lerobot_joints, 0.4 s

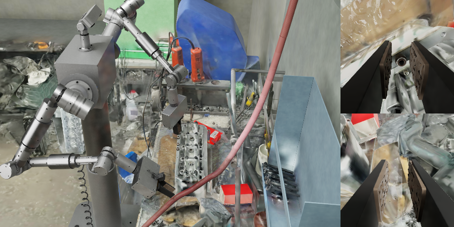R joints 61 -105 -69 -132 32 54 -10, 372 -437 157, 78 2 -62, 0 -100 -2, 19. L joints -70 117 65 -86 -27 -51 -7, 362 -32 157, 9 13 -99, 44 88 16, 18. Camera 487 -1560 1301, -9 82 -56, 99 10 0
{"right_j1.pos": 60.5, "right_j2.pos": -104.6, "right_j3.pos": -68.8, "right_j4.pos": -132.4, "right_j5.pos": 32.2, "right_j6.pos": 53.5, "right_j7.pos": -9.8, "right_grip.pos": 24, "left_j1.pos": -70.0, "left_j2.pos": 116.8, "left_j3.pos": 65.1, "left_j4.pos": -85.5, "left_j5.pos": -27.2, "left_j6.pos": -51.1, "left_j7.pos": -7.2, "left_grip.pos": 23}

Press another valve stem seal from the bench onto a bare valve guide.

{"right_j1.pos": 60.5, "right_j2.pos": -104.6, "right_j3.pos": -68.8, "right_j4.pos": -132.4, "right_j5.pos": 32.2, "right_j6.pos": 53.5, "right_j7.pos": -9.8, "right_grip.pos": 25, "left_j1.pos": -70.5, "left_j2.pos": 116.2, "left_j3.pos": 64.9, "left_j4.pos": -85.8, "left_j5.pos": -26.6, "left_j6.pos": -51.4, "left_j7.pos": -7.4, "left_grip.pos": 24}
